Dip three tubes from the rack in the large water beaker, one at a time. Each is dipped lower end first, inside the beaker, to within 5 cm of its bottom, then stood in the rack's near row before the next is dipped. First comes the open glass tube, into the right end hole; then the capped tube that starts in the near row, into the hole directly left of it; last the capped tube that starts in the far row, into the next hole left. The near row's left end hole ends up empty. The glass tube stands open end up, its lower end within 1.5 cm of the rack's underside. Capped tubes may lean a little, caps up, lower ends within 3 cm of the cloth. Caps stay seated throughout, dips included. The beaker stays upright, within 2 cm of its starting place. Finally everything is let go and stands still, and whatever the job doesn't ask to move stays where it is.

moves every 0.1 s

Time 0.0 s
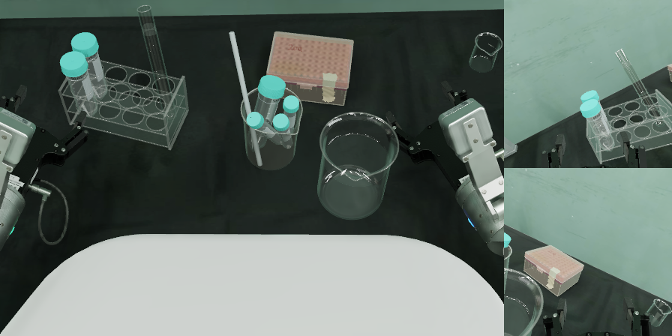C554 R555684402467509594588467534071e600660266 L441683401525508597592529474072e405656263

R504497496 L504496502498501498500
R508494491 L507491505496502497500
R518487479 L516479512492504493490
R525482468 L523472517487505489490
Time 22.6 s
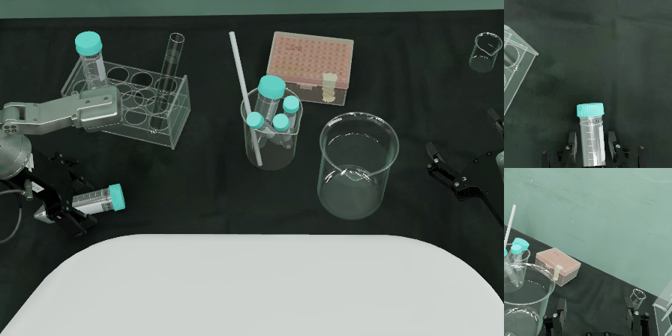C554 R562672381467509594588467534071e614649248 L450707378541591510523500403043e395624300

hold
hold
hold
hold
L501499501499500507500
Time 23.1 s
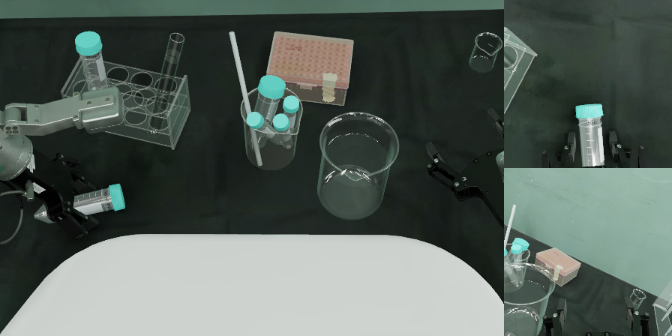C554 R562672381467509594588467534071e614649248 L450708378539592510524500403044e396624301

L503498501498500514500
L511494503499501517500
L511495503499500518500
L509496502499501510500
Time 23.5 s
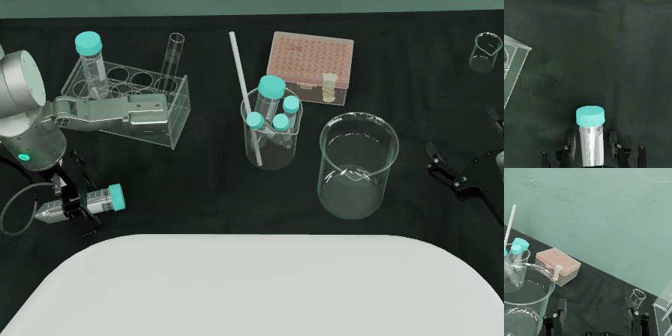C554 R562672381467509594588467534071e614649248 L452707378517598508524504403044e401621307

L508497502499501510500
L504498503499500516500
L509497502499501510500
L507498503499501509500
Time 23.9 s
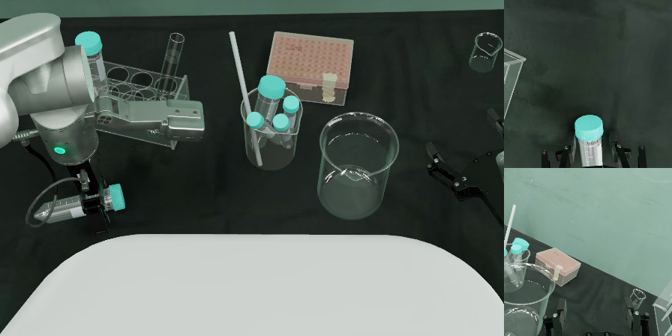C554 R562672381467509594588467534071e614649248 L453707378500600507523507403044e407619312

L503500503499499514500
L507498502500501509500e518488515
L504498502500501503500e506491507
L497498503
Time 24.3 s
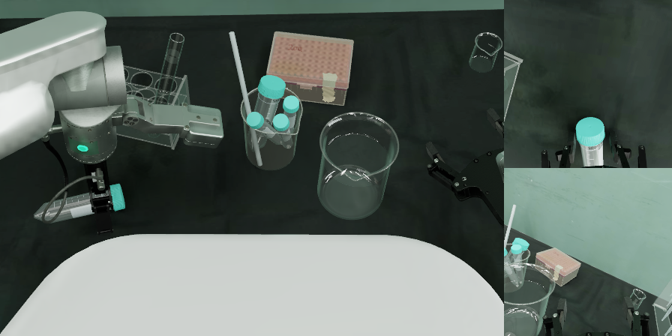C554 R562672381467509594588467534071e614649248 L454707379490599506523508403044e413616317

hold
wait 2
L500500501
L499502501500499500500
L499502501500499500472
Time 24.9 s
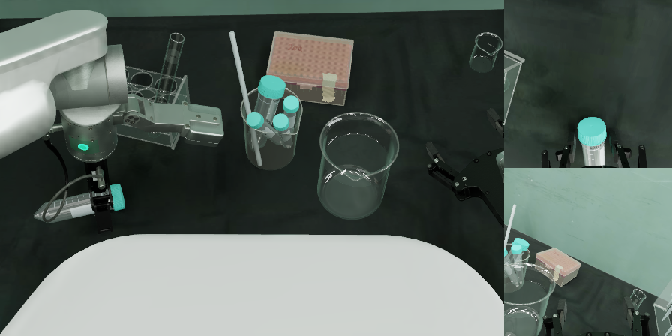C554 R562672381467509594588467534071e614649248 L454707379489599506523509403040e413616317

L500501500500499500472
L501500500500500500482
L501501500500500499490
L501501500500500499490
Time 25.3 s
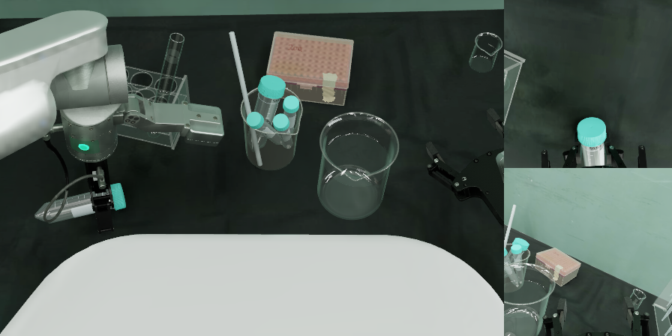C554 R562672381467509594588467534071e614649248 L454707379489599506524509403027e413616317

L500501500500500500490
L500495500
L500489500
L501476501503499495490
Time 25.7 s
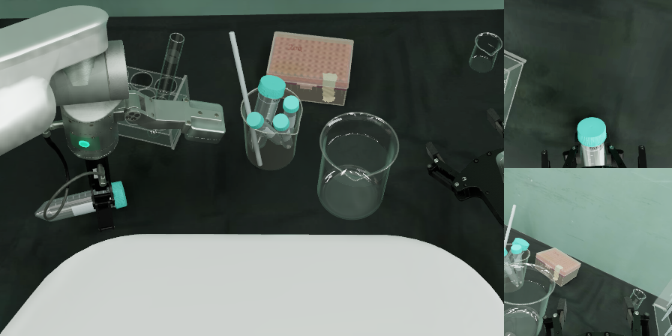C554 R562672381467509594588467534071e614649248 L455705379490599506524508403027e413616317

L500467502505498490490
L500461503506496486490e468484482
L502458503507496485490e468486479
L499458504508497486490
